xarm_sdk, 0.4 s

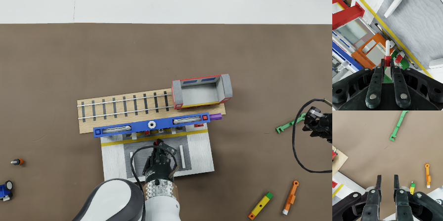R 495 -384 260, -1 0 -100, -64 -77 1, 20. L 457 30 158, 66 5 -75, -61 61 -50, 15. Camera 454 15 873, 15 -1 -99, 0 -100 1
right.set_servo_cartesian([494.6, -384.0, 259.5, 179.7, 0.1, -39.6])
right.set_gripper_position(195)
left.set_servo_cartesian([457.1, 30.2, 157.9, -146.2, 25.5, -118.8])
left.set_gripper_position(141)

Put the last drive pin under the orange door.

right.set_servo_cartesian([494.5, -383.8, 259.4, 179.7, 0.2, -39.6])
right.set_gripper_position(192)
left.set_servo_cartesian([471.5, 26.0, 143.5, -149.2, 58.6, -138.7])
left.set_gripper_position(1)
